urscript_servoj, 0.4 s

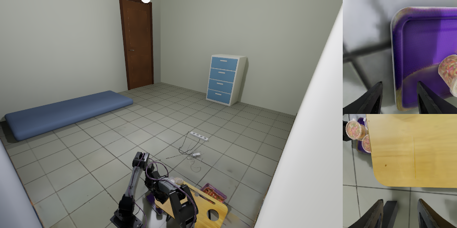R joints 64 107 76 -44 8 69, 198 116 89, 24 17 -96, -9 -98 -19, 40. L joints 25 158 95 -39 10 42, 356 367 -185, -11 -24 -96, -26 -93 27, 40. Camera -334 -338 1061, 73 52 -44, 58 -82 0
servoj([1.1124, 1.8589, 1.3208, -0.7745, 0.1426, 1.2072]) # right
rq_move(142) # right
servoj([0.4423, 2.7583, 1.6628, -0.6880, 0.1766, 0.7342]) # left
rq_move(140) # left

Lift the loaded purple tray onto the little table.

servoj([0.4378, 2.7991, 1.6776, -0.6508, 0.1892, 0.7145]) # left
rq_move(142) # left
